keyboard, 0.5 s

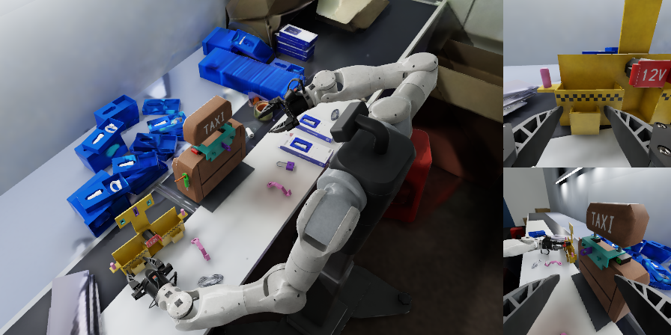R 51 945 985, -85 33 -40, -43 -1 90, 82. L -382 1187 558, -70 21 68, 70 1 72, 62. Camera 1227, 0 77 64, 100 0 0

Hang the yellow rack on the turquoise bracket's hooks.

L> a2 f2 w2 x4
